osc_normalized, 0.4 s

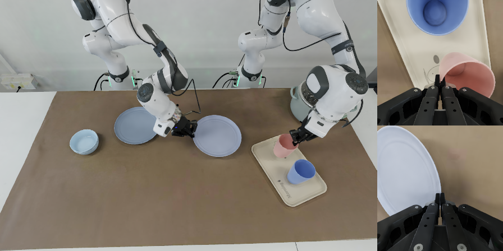R 506 16 66, -4 49 -87, 8 -87 -49, 4. L 592 442 128, 0 -9 -100, 8 -99 9, 4. Camera 1024 -25 892, -57 3 -82, 3 100 1

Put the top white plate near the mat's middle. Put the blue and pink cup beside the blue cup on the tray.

[0.012, 0.044, -0.108, 0.000, 0.000, 0.000, 1.00, -0.001, 0.040, -0.108, 0.000, 0.000, 0.000, 0.99]
